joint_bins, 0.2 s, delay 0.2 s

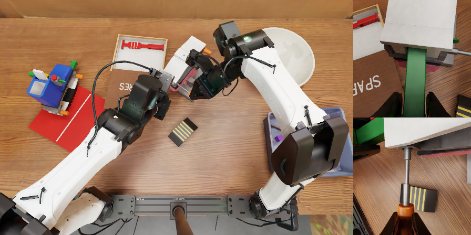R joints 19 110 97 -75 -35 -24, 325 -37 190, -13 55 -82, 66 -57 -49, 13. L joints -32 77 51 -19 -7 -1, 333 64 180, 66 -28 -70, -45 -89 -6, 20. Camera 55 23 816, 30 -1 -95, 0 -100 1

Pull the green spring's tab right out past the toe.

130 132 136 123 129 129 0 129 128 127 129 128 130 0
